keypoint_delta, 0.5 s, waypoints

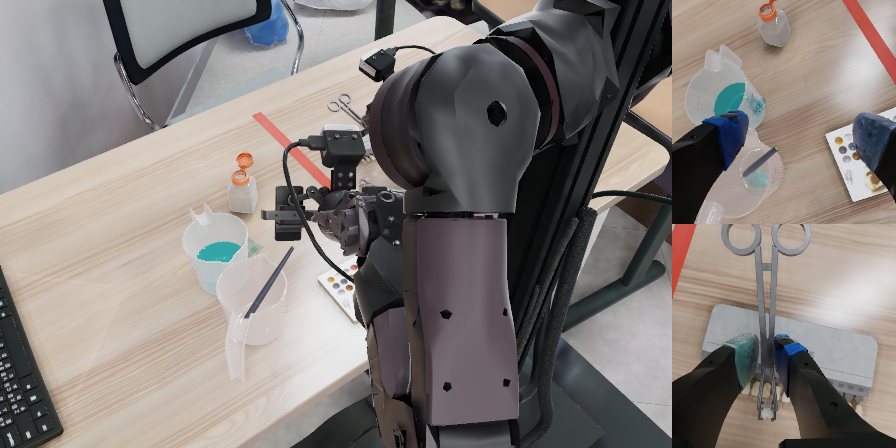R 55 690 866, -52 71 48, 67 -1 74, 8. L -27 569 545, -33 62 71, 94 23 24, 63. Camera 748, 0 74 67, 100 0 0

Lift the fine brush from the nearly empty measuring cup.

R502523507505497511494497498 L514506527426529439476515436
